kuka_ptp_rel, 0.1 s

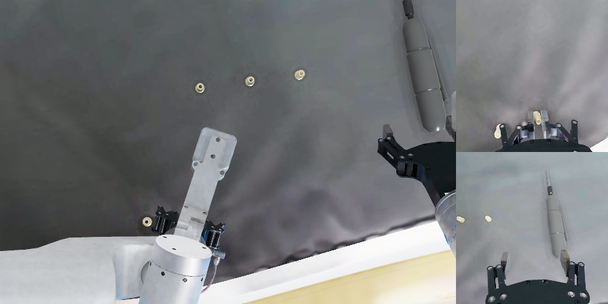R joints -8 20 0 -127 28 61 -10, 466 -232 928, 82 10 -56, 14 -99 2, 71. L joints -67 28 104 -107 -119 12 72, 392 53 795, 47 -2 -88, -25 -96 -11, 10. Camera 169 4 1776, 31 0 -95, -1 -100 0

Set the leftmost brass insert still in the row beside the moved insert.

L: PTP_REL {A1 -1.33, A2 -0.40, A3 1.83, A4 0.13, A5 -0.99, A6 -1.43, A7 -0.82}
L: GRIP(0.0)
